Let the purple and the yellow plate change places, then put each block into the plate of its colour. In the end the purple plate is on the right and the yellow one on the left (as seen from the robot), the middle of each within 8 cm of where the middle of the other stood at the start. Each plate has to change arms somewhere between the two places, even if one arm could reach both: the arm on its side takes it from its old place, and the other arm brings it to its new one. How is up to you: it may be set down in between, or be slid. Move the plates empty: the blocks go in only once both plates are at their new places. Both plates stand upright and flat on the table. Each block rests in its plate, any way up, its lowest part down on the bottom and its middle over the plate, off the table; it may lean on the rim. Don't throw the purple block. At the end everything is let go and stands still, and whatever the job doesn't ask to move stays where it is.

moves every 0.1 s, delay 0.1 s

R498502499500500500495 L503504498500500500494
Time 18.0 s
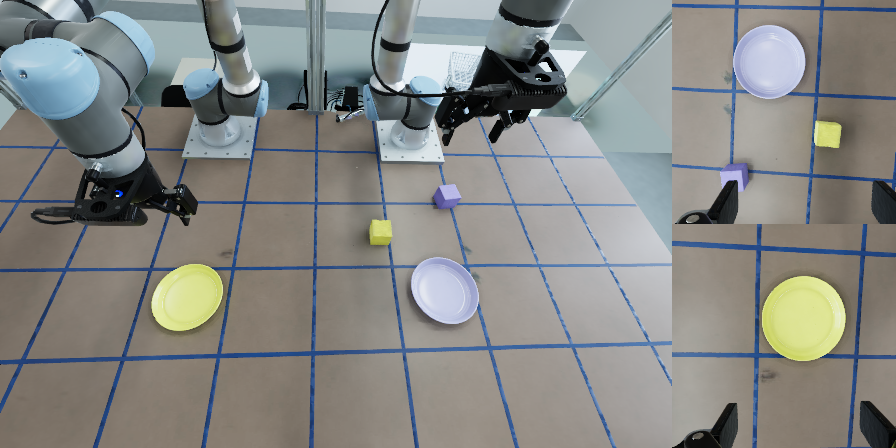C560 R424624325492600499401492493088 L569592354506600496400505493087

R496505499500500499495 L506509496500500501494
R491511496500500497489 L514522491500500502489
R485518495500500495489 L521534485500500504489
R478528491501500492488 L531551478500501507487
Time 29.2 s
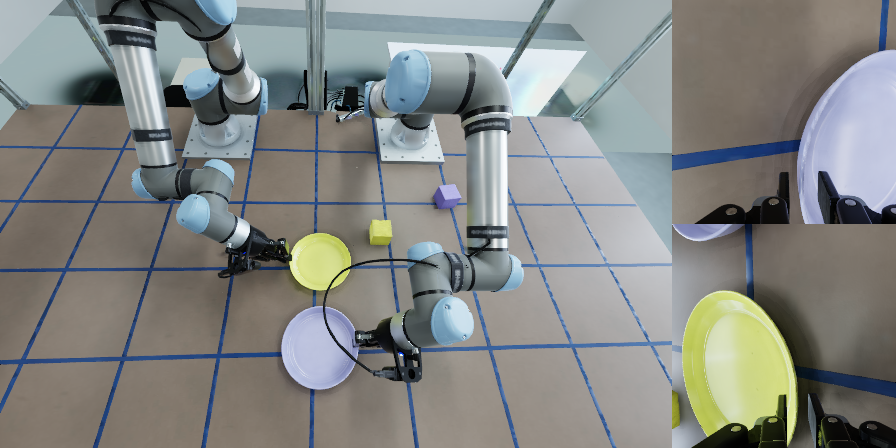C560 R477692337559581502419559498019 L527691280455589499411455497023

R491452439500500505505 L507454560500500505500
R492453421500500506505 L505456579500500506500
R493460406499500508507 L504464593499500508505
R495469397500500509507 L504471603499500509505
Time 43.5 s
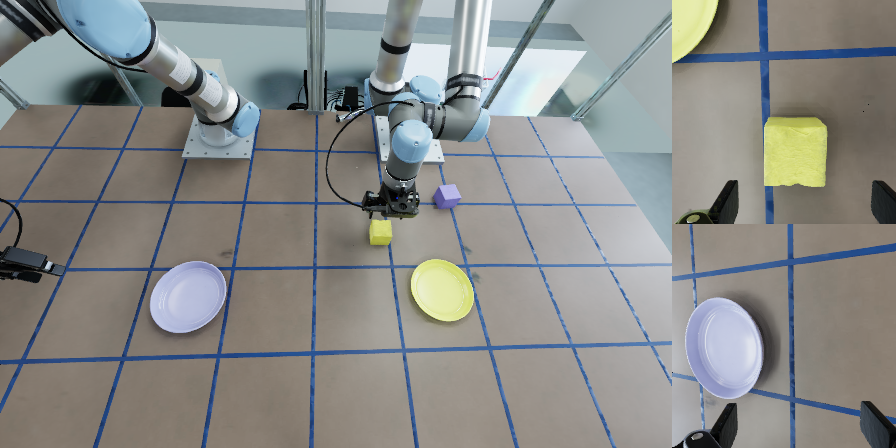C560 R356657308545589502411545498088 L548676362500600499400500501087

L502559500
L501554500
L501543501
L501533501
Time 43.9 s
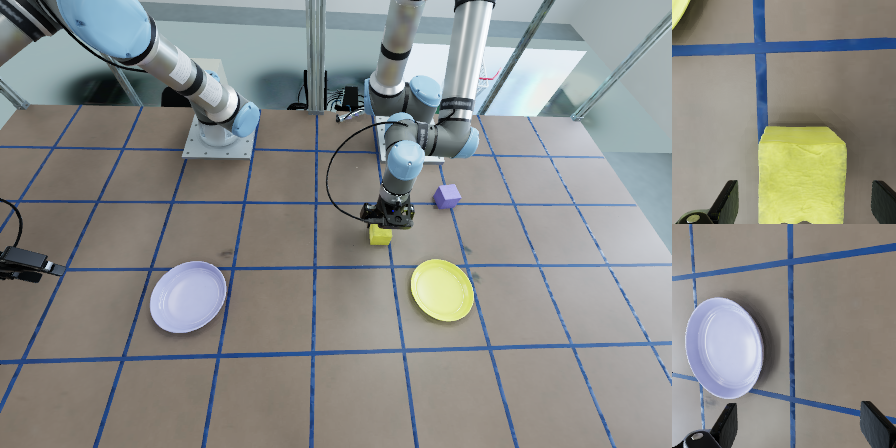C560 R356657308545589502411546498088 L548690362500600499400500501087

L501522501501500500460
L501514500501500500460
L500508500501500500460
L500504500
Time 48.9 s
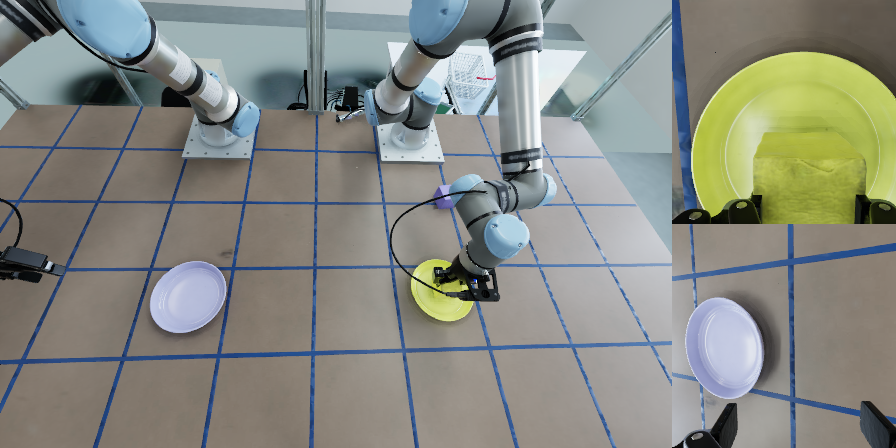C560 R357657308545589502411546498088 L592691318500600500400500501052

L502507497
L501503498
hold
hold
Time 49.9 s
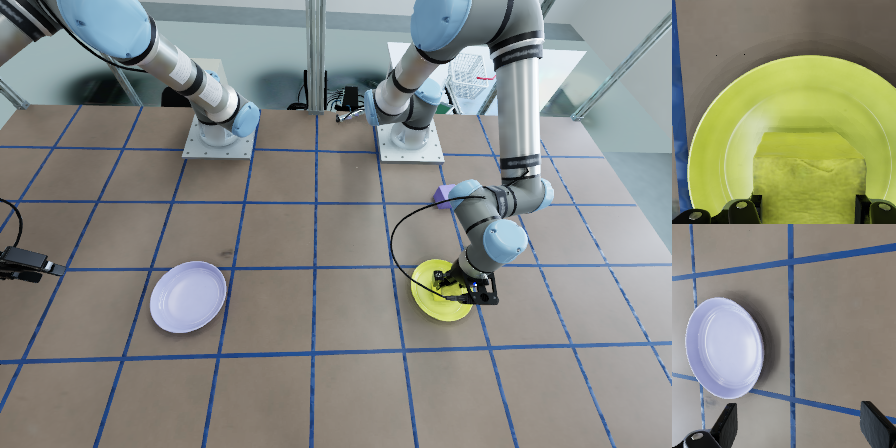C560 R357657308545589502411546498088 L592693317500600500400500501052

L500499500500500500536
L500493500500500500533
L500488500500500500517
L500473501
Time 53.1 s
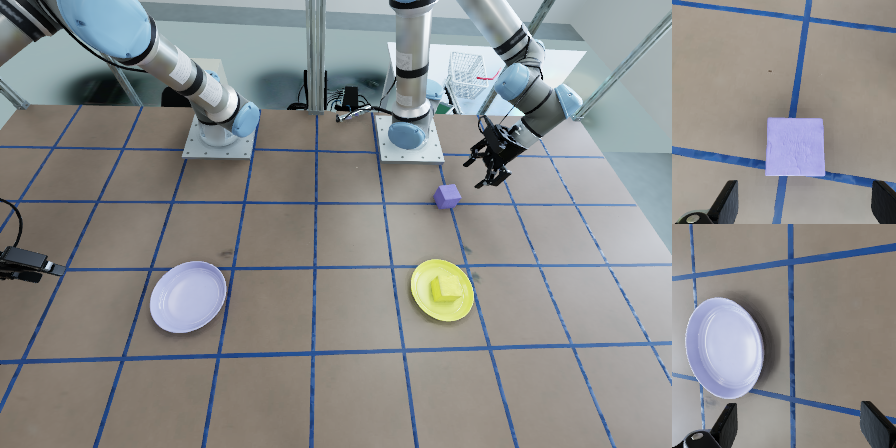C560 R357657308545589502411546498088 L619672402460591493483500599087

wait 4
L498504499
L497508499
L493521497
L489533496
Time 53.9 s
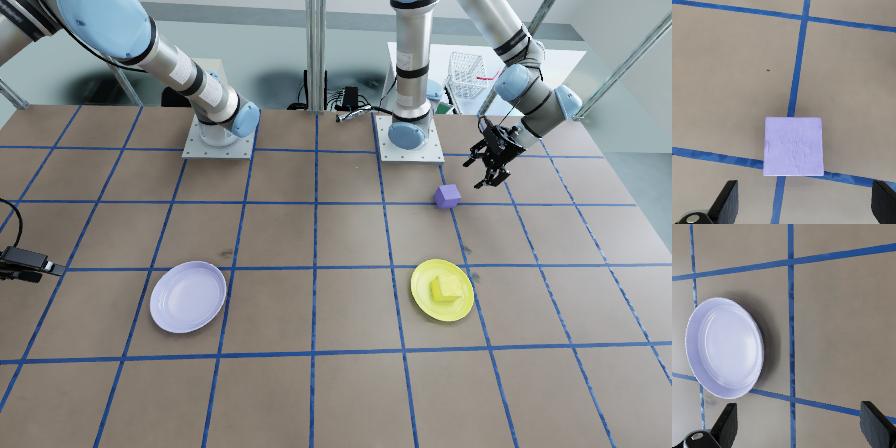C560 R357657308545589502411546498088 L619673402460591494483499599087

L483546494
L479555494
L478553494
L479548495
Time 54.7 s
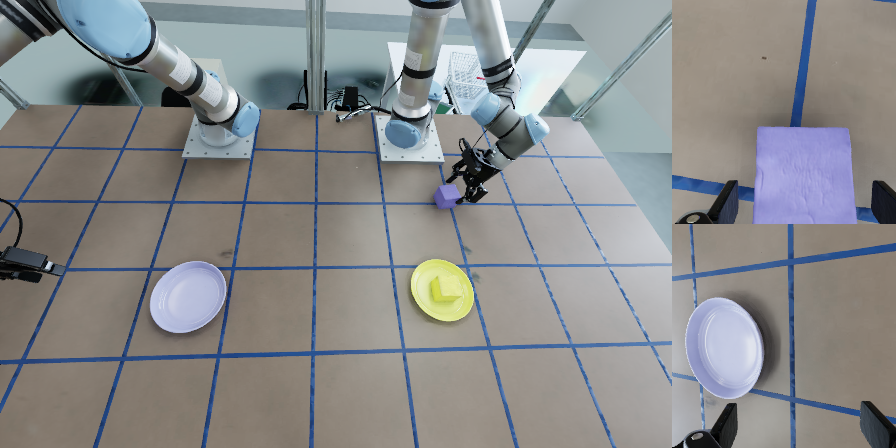C560 R357657308545589502411546498088 L611693400460591494483499599087

L496505499499500500460
L498502499
L498501499500500500460
L499500499500500500460
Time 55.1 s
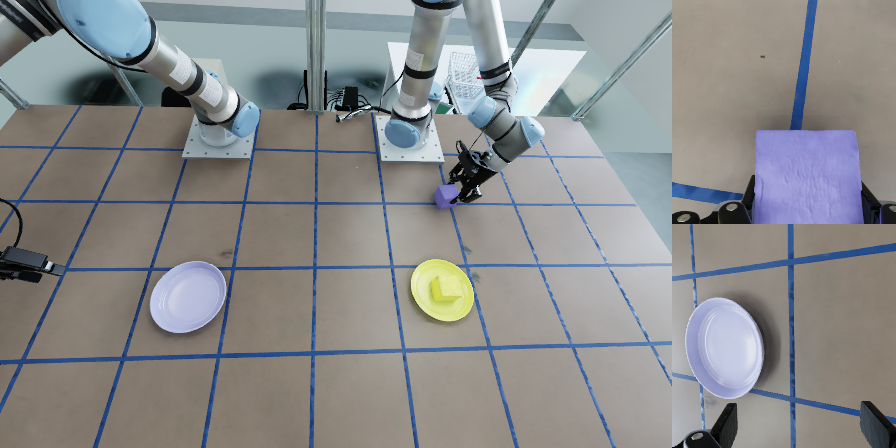C560 R357657308545589502411546498088 L611694400460591493483500599051

L499494499500500500460
L499489499500500500460
L499472500500500500460
L501457499
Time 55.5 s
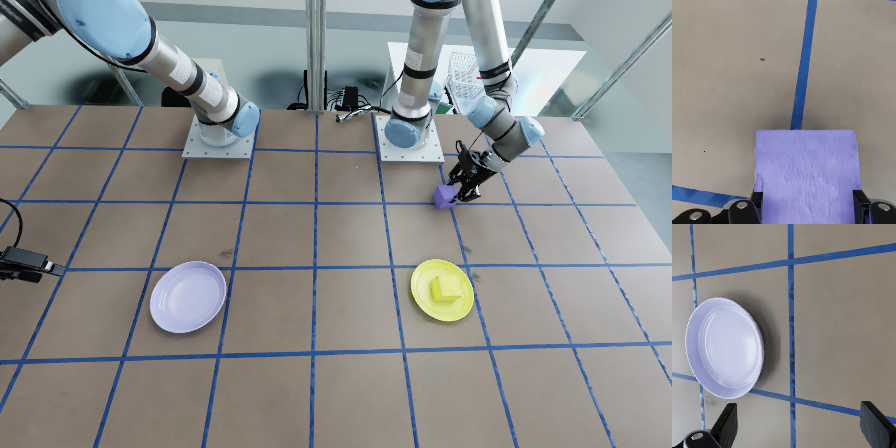C560 R357657308545589502411546498088 L610693400460591493483500599051

L501444500
L501436500
L501443500
L501453500
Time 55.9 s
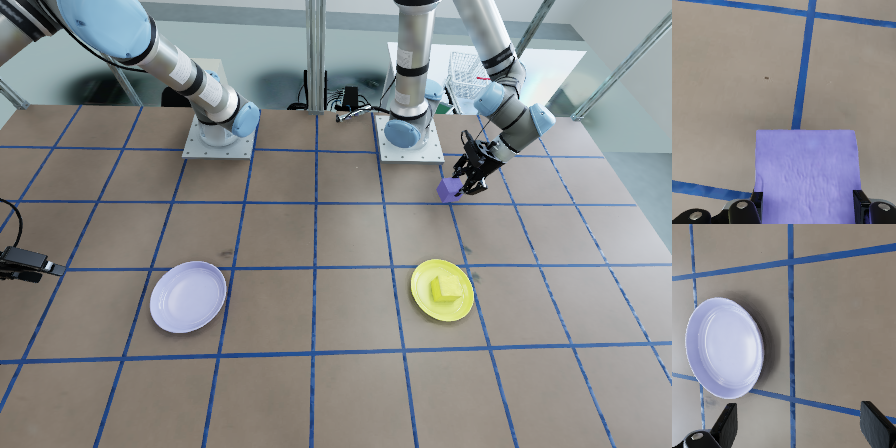C560 R357657308545589502411546498088 L610680400460591493483500599051

L501468500
L501480500
L501489501
L501494501
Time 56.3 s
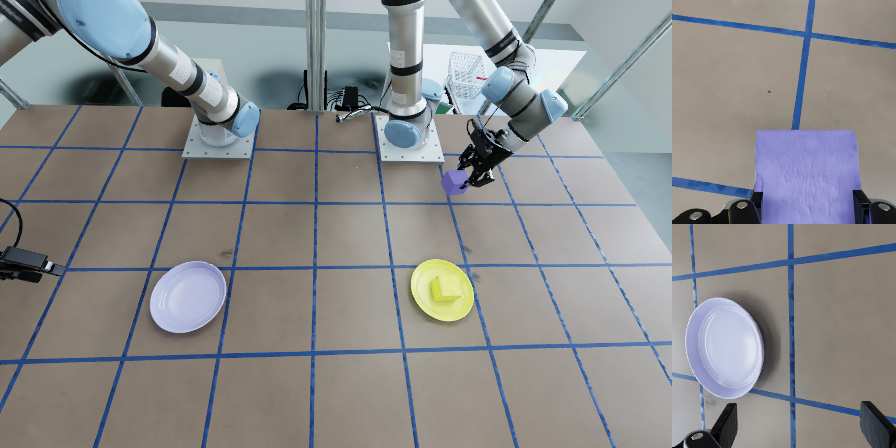C560 R357657308545589502411546498088 L610673399460591493483500599051

L501497501
hold
hold
hold
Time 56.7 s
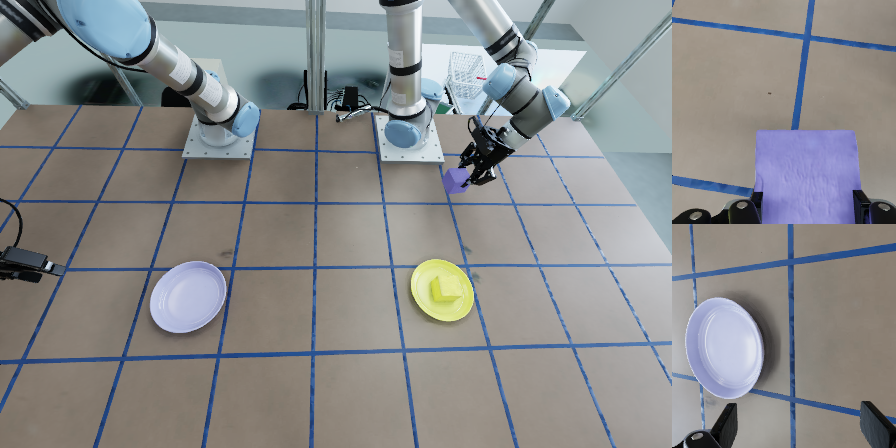C560 R357657308545589502411546498088 L610672400460591493483500599051

hold
hold
hold
hold
hold
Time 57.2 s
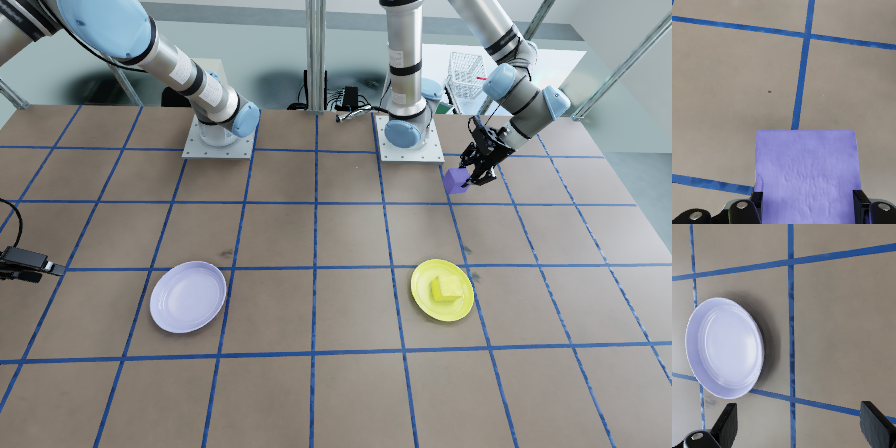C560 R357657308545589502411546498088 L610672400460591493483500599051

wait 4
L495499497
L491499495
L477499489
L465499483
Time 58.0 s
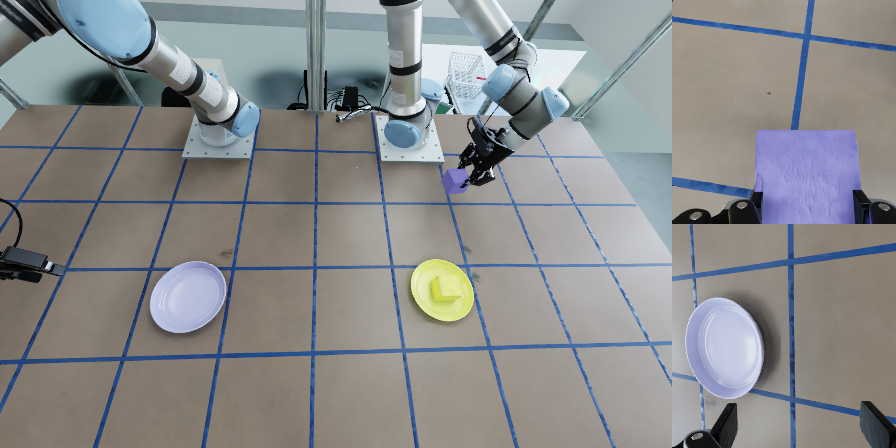C560 R357657308545589502411546498088 L609672399460591494483499599051

L446500475
L430500468
L416500463
L407499459
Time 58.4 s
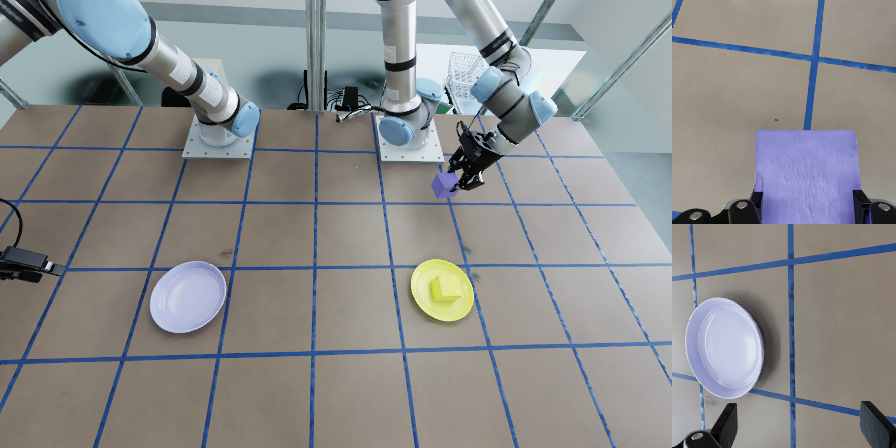C560 R357657308545589502411546498088 L596672393460591494483499599051

L402499457
L398499456500499500490
L397499456
L396499455
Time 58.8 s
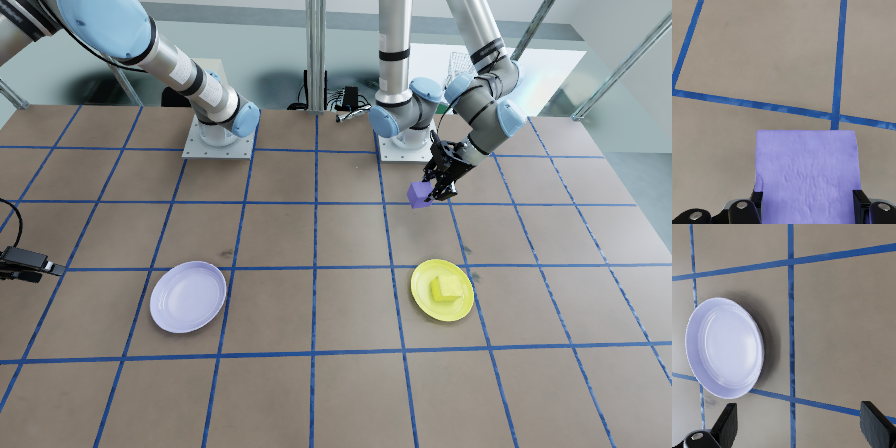C560 R357657308545589502411546498088 L572672382460592494483499599051

L396499454499499501490
L395499454
L395499454499499501490
L395499454
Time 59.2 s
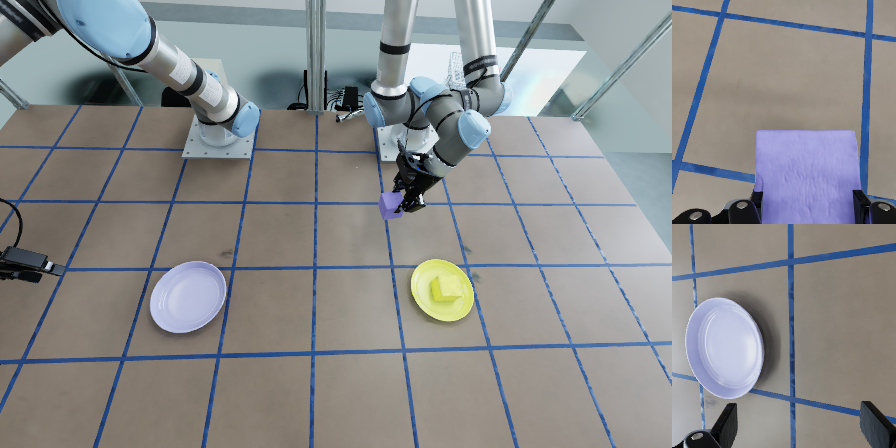C560 R357657308545589502411546498088 L548672371460591493482499598051

L395499454
L395499454500498500490
L395500454
L395500454
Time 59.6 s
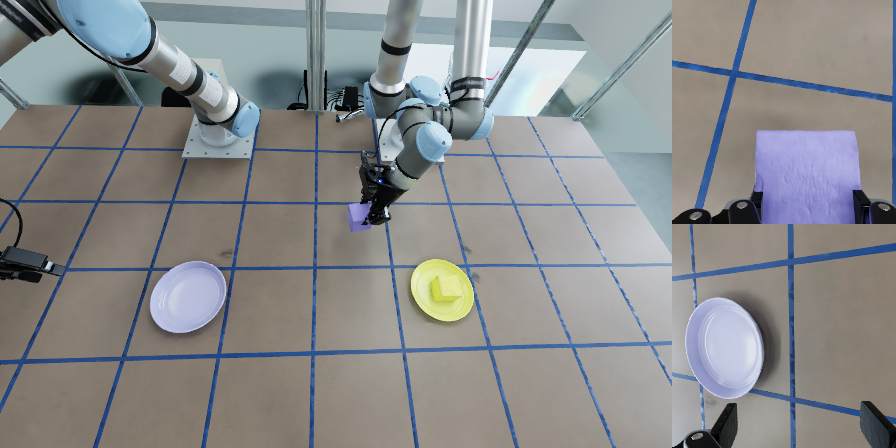C560 R357657308545589502411546498088 L523672360460591493481499598051

L395500454
L395500454
L395500454
L395500455499499500490
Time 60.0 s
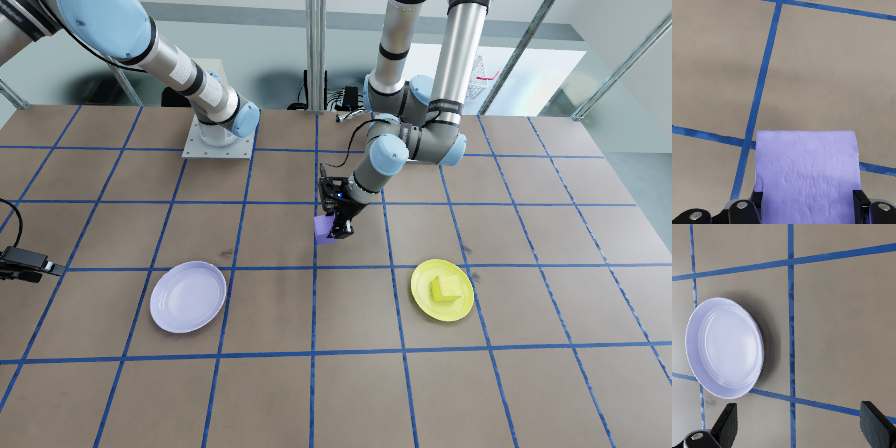C560 R357657308545589502411546498088 L499672349460591493480499598051

L396500455
L396500455
L396500454
L396500455500498500490
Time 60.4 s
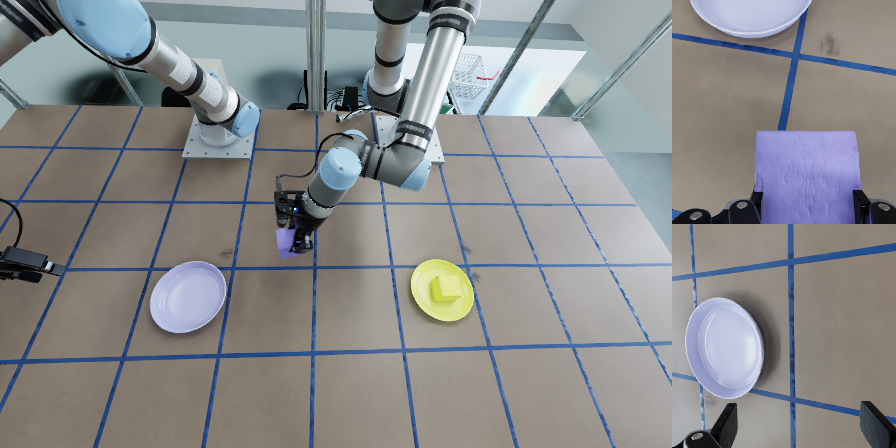C560 R357657308545589502411546498088 L474672338460591492480500598051

L396500455
L396500455
L398503455
L399506456
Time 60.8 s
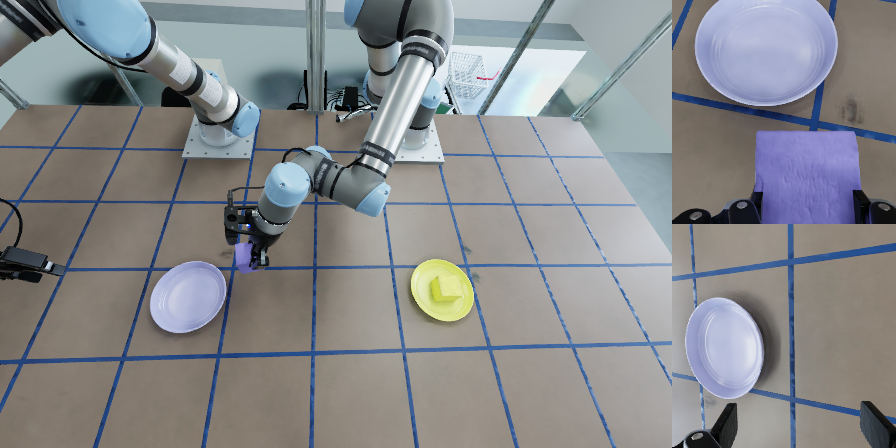C560 R357657308545589502411546498088 L449672327460591492478500598051

L403514458
L406521459
L416533464
L426543468
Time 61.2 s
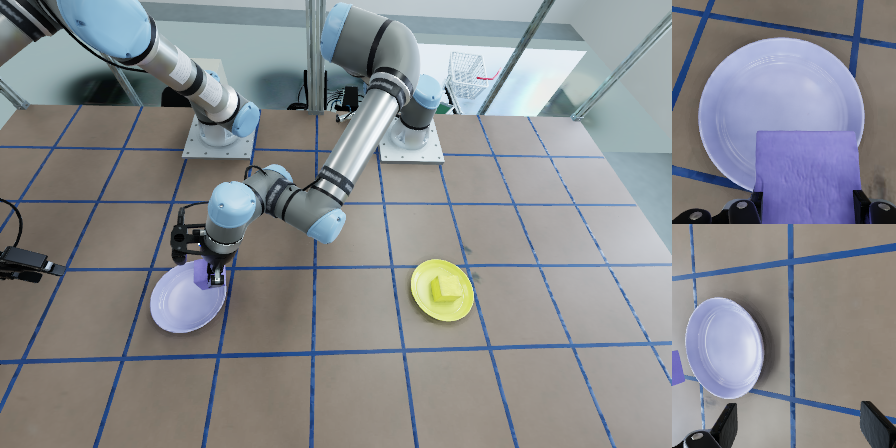C560 R357657308545589502411546498088 L426676316460591491478500598051

L444547476
L460547483
L475540490
L486532494
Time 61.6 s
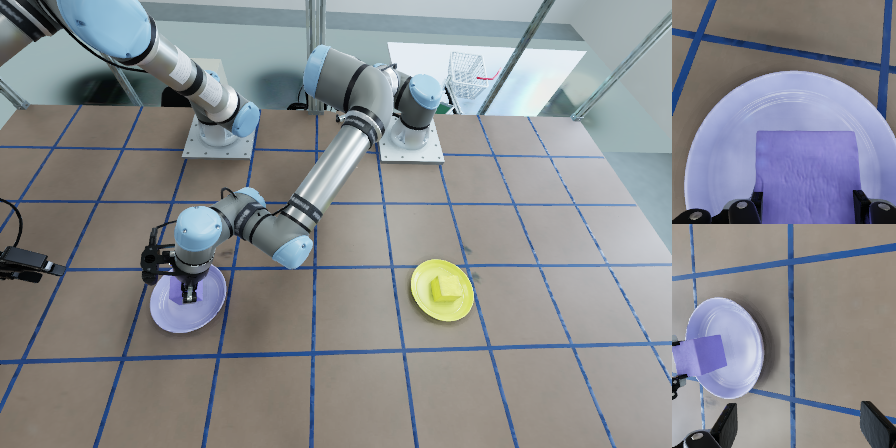C560 R357657308545589502411546498088 L413686311460591491478500598051

L493521497
L496512498
L498506498
L499503499
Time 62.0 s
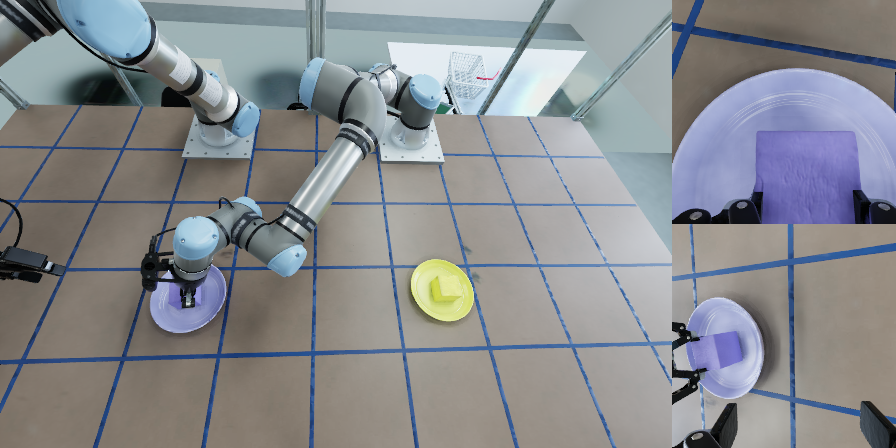C560 R357657308545589502411546498088 L411691310460591492478499598051

hold
hold
hold
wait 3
L500499500500499500536
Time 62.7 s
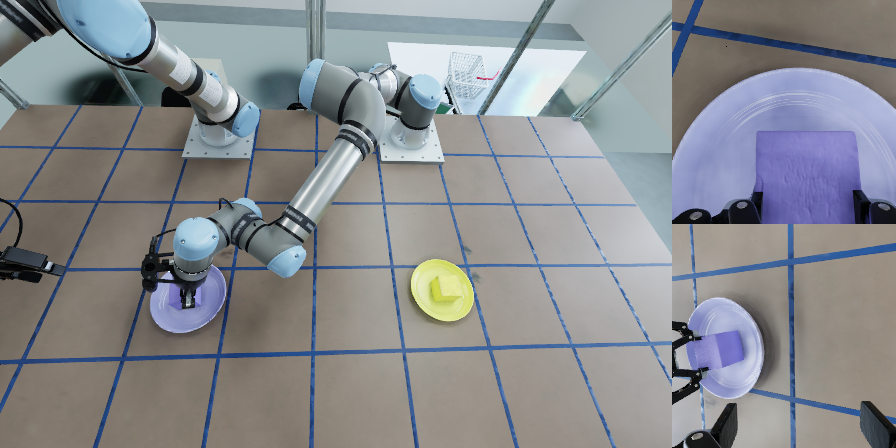C560 R357657308545589502411546498088 L411692310460591491478500598051

L500499500500499500536
L500499500500499500536
L500499500500500500536
L501493500500500500533
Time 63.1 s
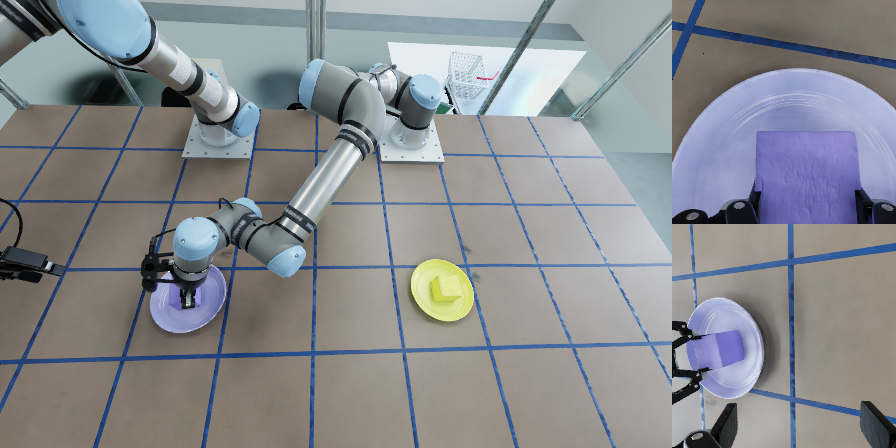C560 R357657308545589502411546498088 L411692310461591491477500597070

L503488501500500500517
L506471502
L510455503
L518437512
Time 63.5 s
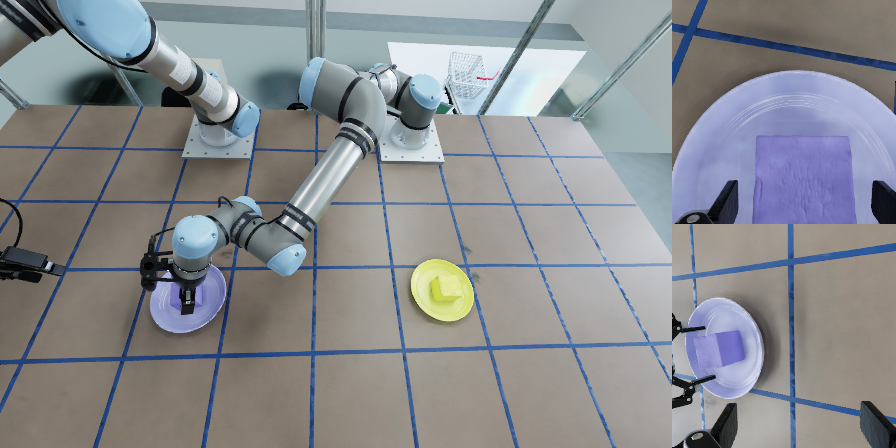C560 R357657308545589502411546498088 L412688310461591491477500597087

L525424520
L528422526
L529425530
L524440526
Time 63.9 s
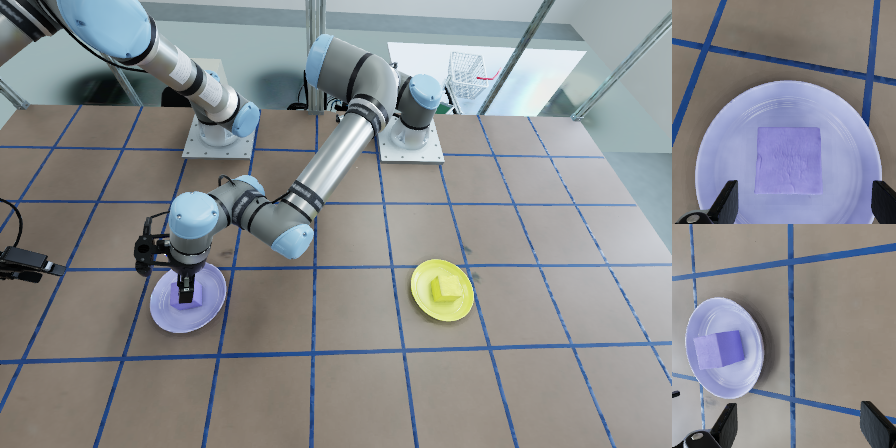C560 R357657308545589502411546498088 L417671315461592491477500597087

L519453521
L513469514
L508481509
L505489505
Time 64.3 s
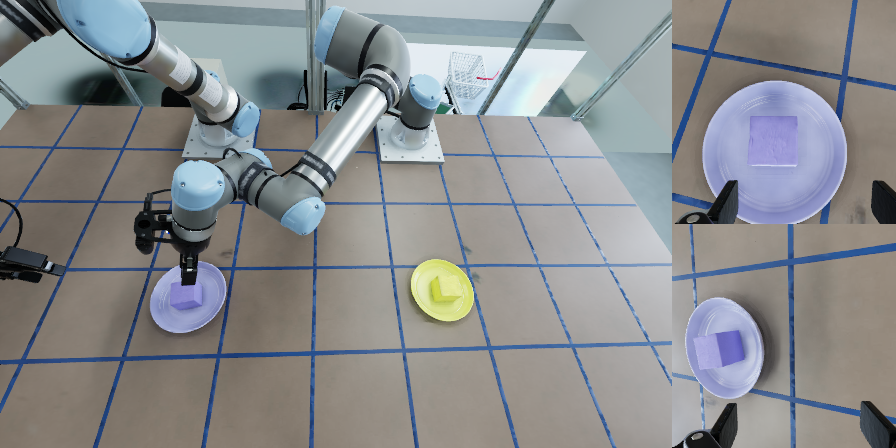C560 R357657308545589502411546498088 L421661319461592491477500597087

L503494502
L501496501
L501498500
hold
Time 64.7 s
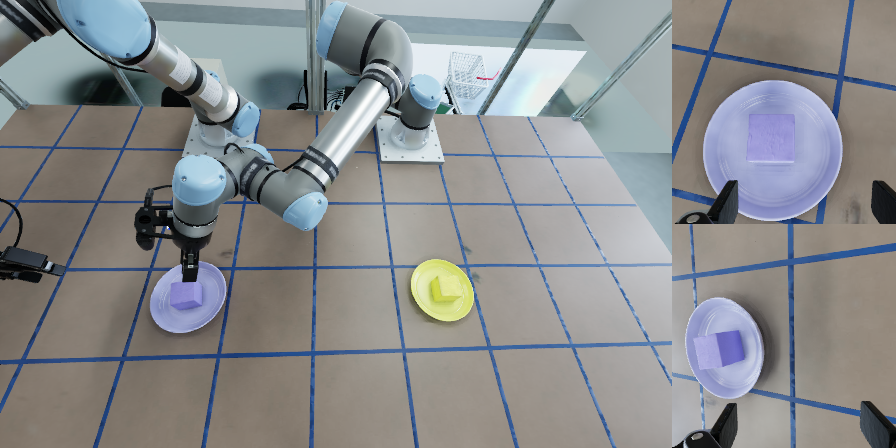C560 R357657308545589502411546498088 L422660320461592491477500597087

hold
hold
hold
hold
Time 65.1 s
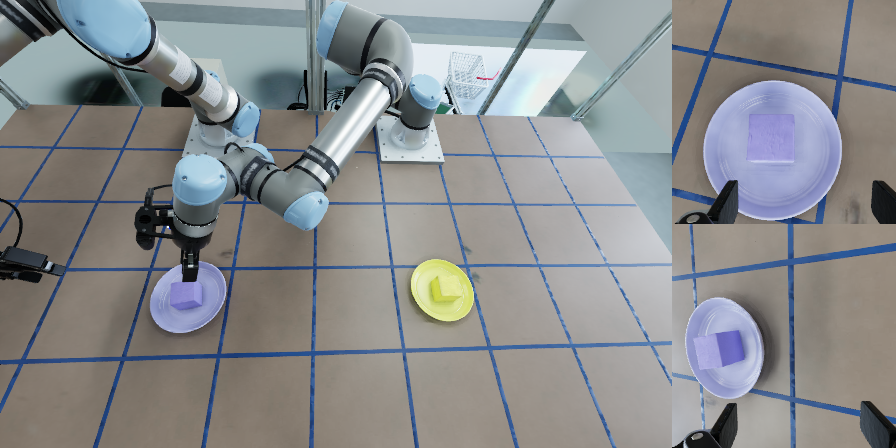C560 R357657308545589502411546498088 L422659320460591491477500597087

hold
hold
hold
hold
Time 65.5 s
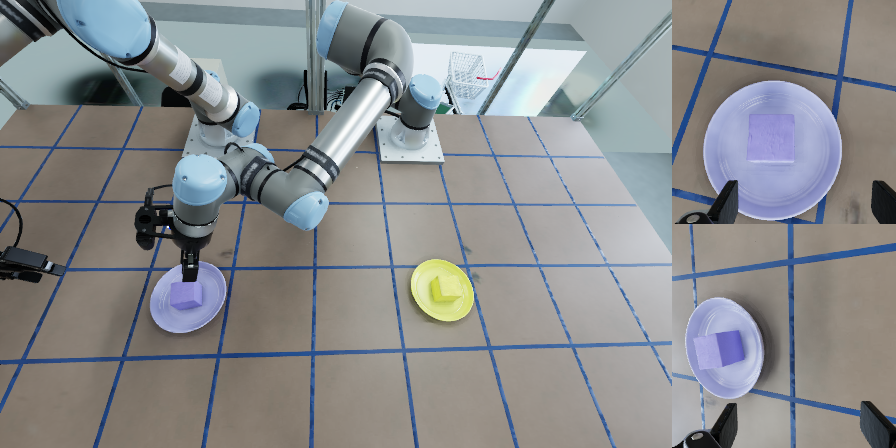C560 R357657308545589502411546498088 L422659320460591491477500597087

hold
hold
hold
hold
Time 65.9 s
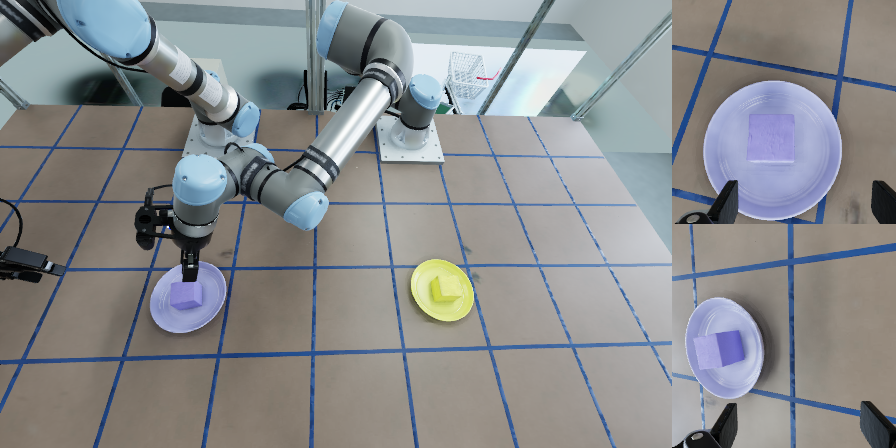C560 R357657308545589502411546498088 L422659320460591491477500597087

done
